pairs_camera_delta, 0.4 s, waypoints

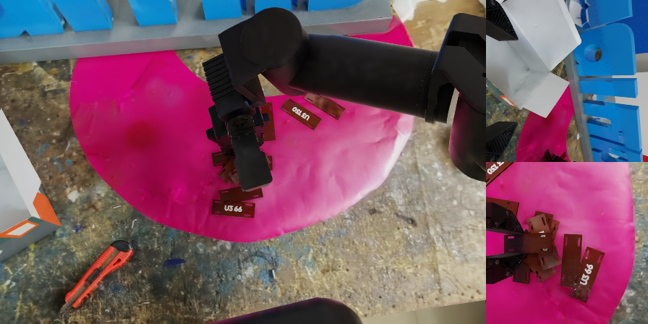R -2 -29 868, 6 27 96, -96 27 -2, 27. L -460 119 560, 22 -59 78, 97 22 -11, 103. Camera 850, -4 -29 -96

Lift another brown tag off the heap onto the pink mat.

R: position x=-1 y=-8 z=-21 rotation rx=+2.1 ry=+0.7 rz=+9.0 grip=-10
